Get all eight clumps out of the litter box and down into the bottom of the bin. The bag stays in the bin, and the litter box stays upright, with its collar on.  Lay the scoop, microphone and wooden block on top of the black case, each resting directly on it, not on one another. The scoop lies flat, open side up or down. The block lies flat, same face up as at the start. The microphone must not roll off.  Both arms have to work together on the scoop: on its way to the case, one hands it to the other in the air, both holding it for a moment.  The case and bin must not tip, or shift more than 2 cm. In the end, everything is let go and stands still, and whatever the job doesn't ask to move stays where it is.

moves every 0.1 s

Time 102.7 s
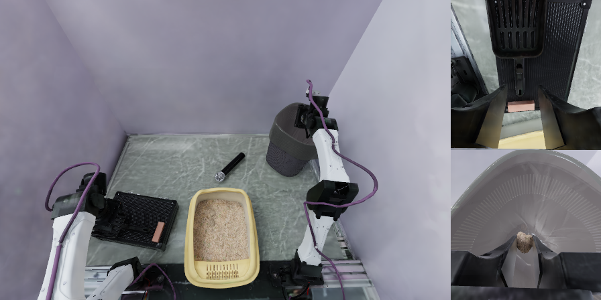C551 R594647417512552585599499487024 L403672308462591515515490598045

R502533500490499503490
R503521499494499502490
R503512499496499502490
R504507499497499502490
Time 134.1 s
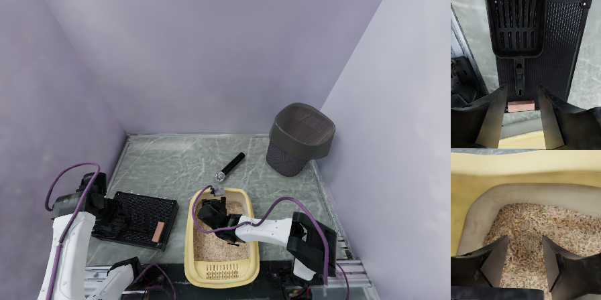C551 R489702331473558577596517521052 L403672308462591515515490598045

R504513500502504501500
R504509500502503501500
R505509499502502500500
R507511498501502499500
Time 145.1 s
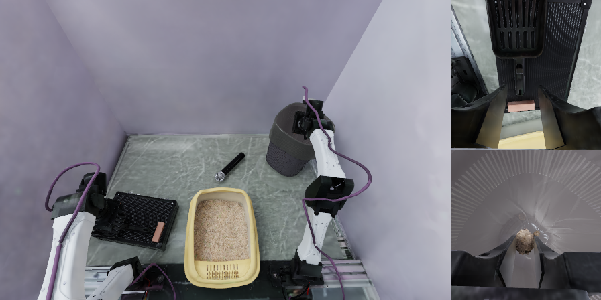C551 R595658416513561578599499485026 L403672308462591515515490598046

R499510502497497501490
R500506502498497501490
R499504502498497501490
R500501502499497501490
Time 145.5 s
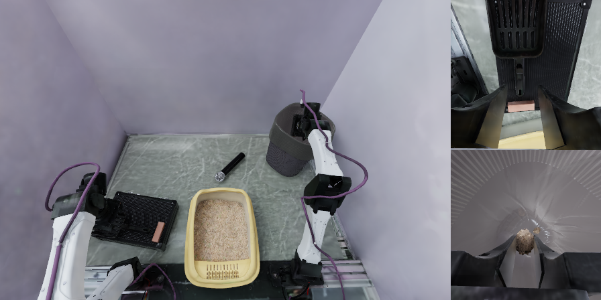C551 R595664416512566575599499485026 L403672308462591515515490598046

R500499502500497501490
R500499501500497501490
R500499502500497501490
R500498502500497501518
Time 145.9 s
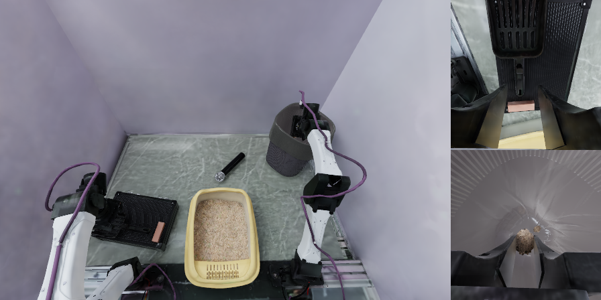C551 R595666416512567573599499485026 L403672308462591515515490598046

R500496502501497501518
R500493502502497501517
R500491502503497501500
R500491502503497501500
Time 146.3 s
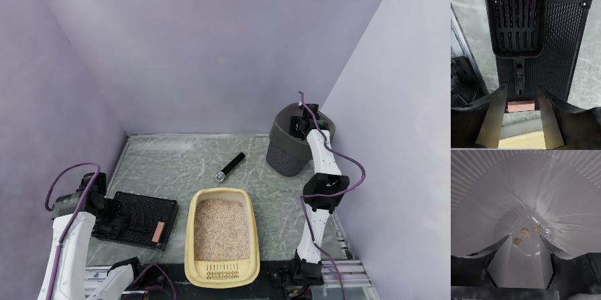C551 R595667416512568572599499485043 L403672308462591515515490598046

R500490502503497501500
R500490502503497501500
R500490502503497501500
R500490502503497501500
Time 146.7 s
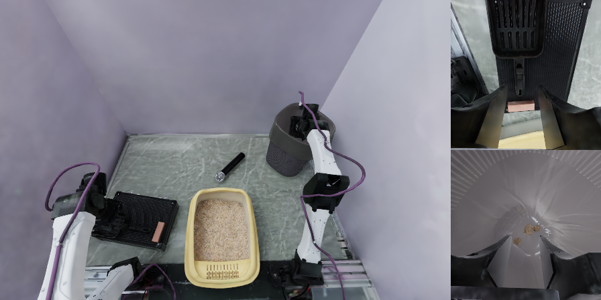C551 R595667416512568572599499485043 L403672308462591515515490598046

R500491502503497501500
R500490502503497500500
R499491502503498500500
R498491502503498500500
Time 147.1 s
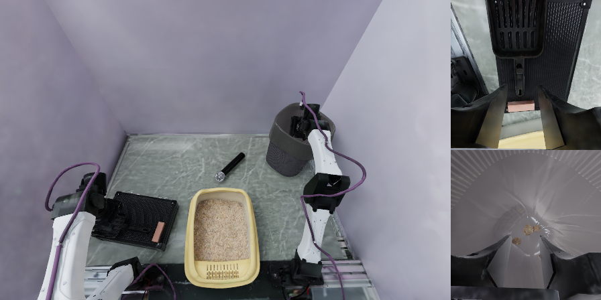C551 R596667416511568572599499486043 L403672308462591515515490598046

R498491502503498500500
R498491502503498500500
R498491502503498500500
R498491502
R498491502
R499491502
R499491502
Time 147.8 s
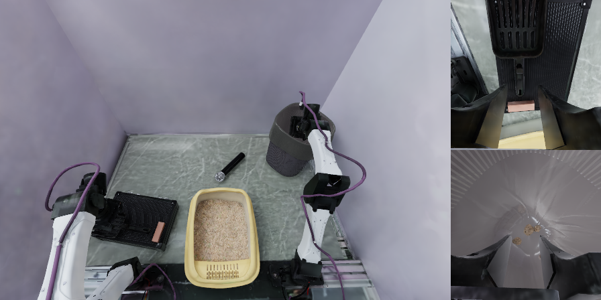C551 R595667416510568572599500487043 L403672308462591515515490598046

R499491502
R499491502
R499491502
R499491502
R499491502
R499491502
R499491502
R499491502
R499491502
R499492502
R500492501
R500492501
R500486501503500500500
R499481501505500500500
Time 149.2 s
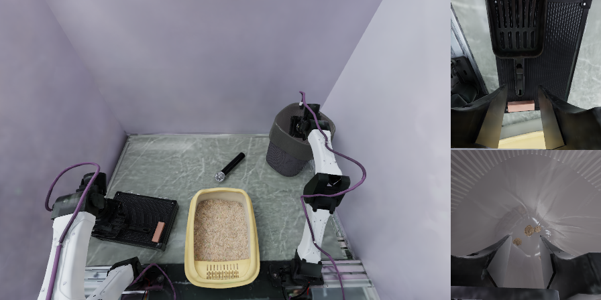C551 R595667416510568573599500487043 L403672308462591515515490598046

R498465502510500499500
R498452501514500498500
R497431501520499498500
R497416500524499497500
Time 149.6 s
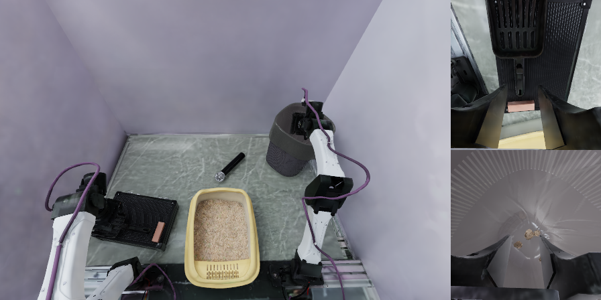C551 R595657417510560579599500487043 L403672308462591515515490598046

R494411500525499497500
R491416498524498497500
R484434491519497498500
R475447484515494499500
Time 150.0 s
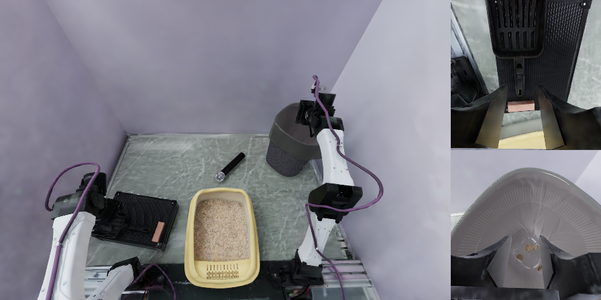C551 R594636416511543590599500488043 L403672308462591515515490598046

R465464476510492500500
R459475471506490501500
R460482472504491501500
R461488472503491501500
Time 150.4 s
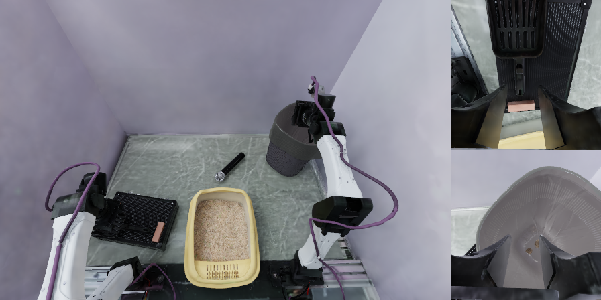C551 R584630407503539592600501496043 L403672308462591515515490598046

R461492472502491501500
R462496471500491501500
R461494470500491502500
R461493469500491502500
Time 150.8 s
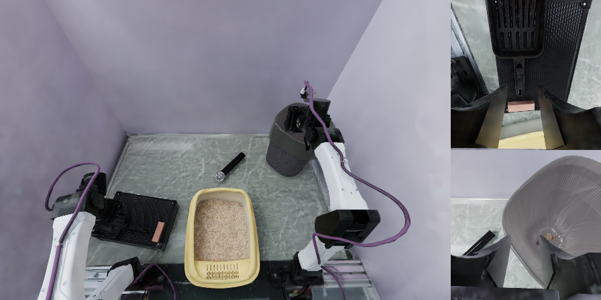C551 R573630398495540592600502505043 L403672308462591515515490598046

R462496468499491502500
R461498467499491502500
R461501466498491502500
R462504466497491503500
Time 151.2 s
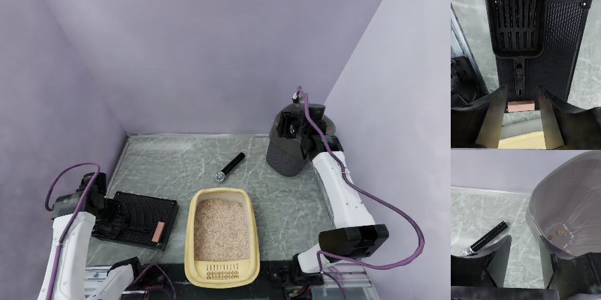C551 R562628388486539591599502514043 L403672308462591515515490598046

R462504466496491503500
R463505465495492503500
R463507465495492503500
R463510464494493503500
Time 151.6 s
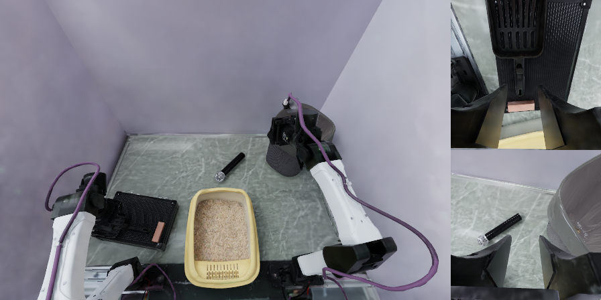C551 R551628379477540588597503524043 L403672308462591515515490598046

R464512464494493503500
R467512466494494503500
R468516466494494503511
R469520467494495503511
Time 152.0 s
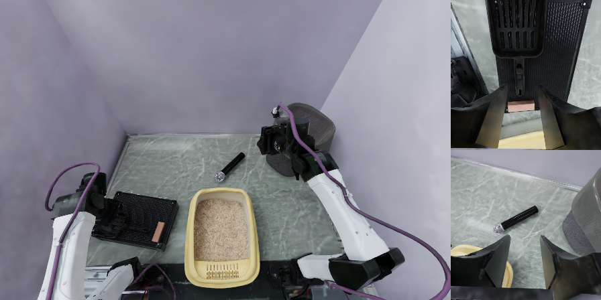C551 R540630368467542584594505534050 L403672308462591515515490598046

R471521469494495502508
R471523471495495502500
R472523473496496503500
R473525474496496503500
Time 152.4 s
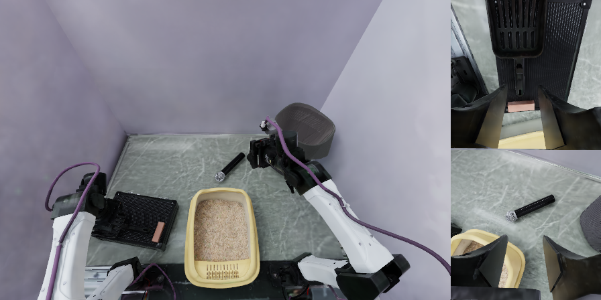C551 R531637358460547578590507542054 L403672308462591515515490598046

R472522475497496504500
R471520476498496504500
R471519476498496504500
R470520476498495504500
